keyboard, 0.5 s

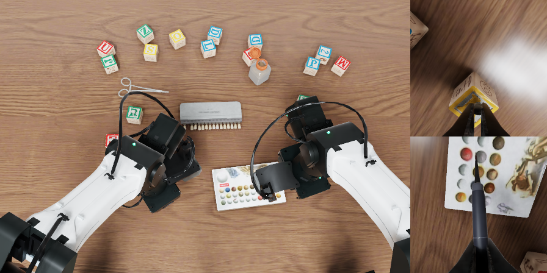R 199 845 226, -7 100 3, -34 -6 94, 8. L -75 858 203, 9 100 3, 56 -3 -83, 7. Camera 910, 2 93 35, 100 -2 0

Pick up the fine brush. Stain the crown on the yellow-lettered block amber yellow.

R> x8 L> x7
